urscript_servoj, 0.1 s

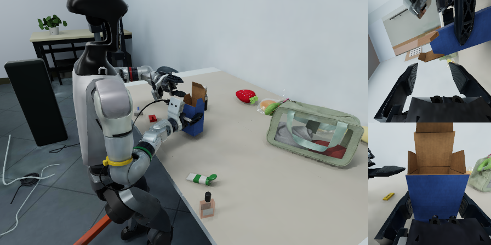R joints -6 -11 41 -16 4 1 -23, 303 11 99, 93 34 9, 34 -94 0, 67. L joints -29 60 -17 7 61 -52 31, 295 85 168, 35 -94 -1, 32 13 -94, 62. Camera -60 -638 483, 38 77 -50, 90 -45 0
servoj([-0.1100, -0.1919, 0.7094, -0.2710, 0.0673, 0.0203, -0.3934]) # right
rq_move(48) # right
servoj([-0.5107, 1.0485, -0.2960, 0.1177, 1.0702, -0.9041, 0.5384]) # left
rq_move(64) # left

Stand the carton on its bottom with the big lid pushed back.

servoj([-0.0972, -0.1887, 0.7178, -0.2248, 0.0509, -0.0303, -0.4062]) # right
rq_move(164) # right
servoj([-0.5237, 1.0476, -0.2772, 0.1037, 1.1577, -0.8677, 0.5918]) # left
